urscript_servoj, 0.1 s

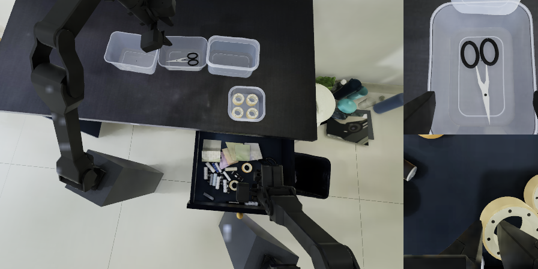R joints 27 101 27 -8 5 4, 206 -223 -84, 15 -2 -99, 37 -93 7, 8. L joints 3 132 129 -74 25 67, 498 267 144, 24 -42 -88, -91 -41 -6, 63. Camera 148 -13 675, 20 10 -98, 44 -90 0
servoj([0.4666, 1.7674, 0.4655, -0.1482, 0.0821, 0.0783]) # right
rq_move(231) # right
servoj([0.0583, 2.2973, 2.2552, -1.2921, 0.4412, 1.1744]) # left
rq_move(68) # left

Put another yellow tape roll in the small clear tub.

servoj([0.4590, 1.4771, 0.5627, -0.4991, 0.0716, 0.0664]) # right
rq_move(255) # right
rq_move(67) # left
